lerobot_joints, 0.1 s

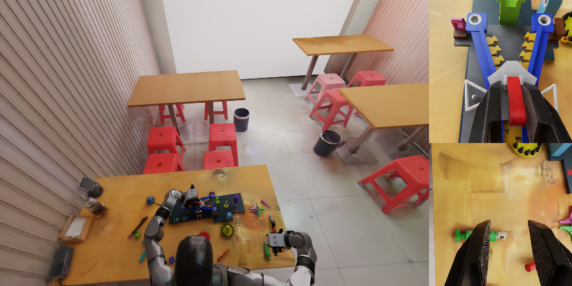R joints 56 -87 -37 16 46 -46 76, 148 -302 132, 24 58 -77, 97 -8 24, 31. L joints -84 39 -68 44 -42 16 -67, 368 23 109, 5 -72 -70, -100 -9 2, 16. Camera -74 -67 1085, 67 -2 -74, -6 -100 -3
{"right_j1.pos": 56.4, "right_j2.pos": -87.3, "right_j3.pos": -37.3, "right_j4.pos": 15.9, "right_j5.pos": 46.1, "right_j6.pos": -45.5, "right_j7.pos": 76.5, "right_grip.pos": 38, "left_j1.pos": -84.2, "left_j2.pos": 38.6, "left_j3.pos": -67.9, "left_j4.pos": 44.3, "left_j5.pos": -41.7, "left_j6.pos": 16.1, "left_j7.pos": -67.3, "left_grip.pos": 19}

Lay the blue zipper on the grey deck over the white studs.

{"right_j1.pos": 56.4, "right_j2.pos": -87.3, "right_j3.pos": -37.3, "right_j4.pos": 15.9, "right_j5.pos": 46.1, "right_j6.pos": -45.5, "right_j7.pos": 76.5, "right_grip.pos": 39, "left_j1.pos": -84.2, "left_j2.pos": 39.1, "left_j3.pos": -67.9, "left_j4.pos": 43.9, "left_j5.pos": -41.6, "left_j6.pos": 15.9, "left_j7.pos": -67.4, "left_grip.pos": 0}
